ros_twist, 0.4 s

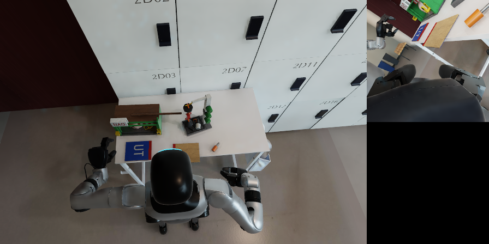R 131 -216 45, 38 90 -20, 49 -38 -78, 34, tips -16 64 127, -17 107 125, -50 44 58. L 267 290 128, 69 -38 -62, 65 -4 76, 46, tips 12 56 125, 13 110 132, 46 41 54. Camera -126 -34 1085, 46 -1 -89, -7 -100 -2

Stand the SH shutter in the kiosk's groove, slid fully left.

right_twist: {linear: {x: 0.067, y: 0.066, z: -0.030}, angular: {x: 0.43, y: 0.59, z: 0.05}}
right_gripper: {position: 0.031}
right_thumb: {thumb_x: 0.000, thumb_y: 0.000, thumb_z: 0.000}
right_index: {index_x: 0.000, index_y: 0.000, index_z: 0.000}
right_middle: {middle_x: 0.000, middle_y: 0.000, middle_z: 0.000}
left_twist: {linear: {x: 0.003, y: 0.000, z: 0.004}, angular: {x: 0.00, y: -0.01, z: 0.00}}
left_gripper: {position: 0.051}
left_thumb: {thumb_x: 0.000, thumb_y: 0.000, thumb_z: 0.000}
left_index: {index_x: 0.000, index_y: 0.000, index_z: 0.000}
left_middle: {middle_x: 0.000, middle_y: 0.000, middle_z: 0.000}
